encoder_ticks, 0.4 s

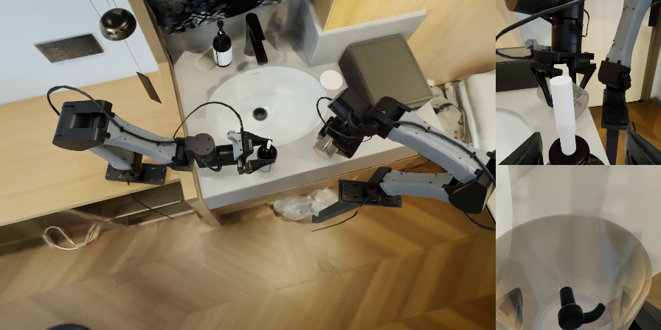R joints 54 64 55 -68 -5 85, 113 -221 154, 7 24 -97, -50 -83 -24, 70. L joints -88 84 33 51 -10 0, 40 -32 234, 20 -98 -1, -98 -20 -1, 56. Camera -237 13 980, 30 1 -95, 8 -100 2
2661,2779,2678,1274,1994,3016,70,1044,3009,2421,2627,1936,2050,56

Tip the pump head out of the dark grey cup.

2447,2836,2674,1225,1704,2796,29,1044,3009,2421,2627,1936,2050,55
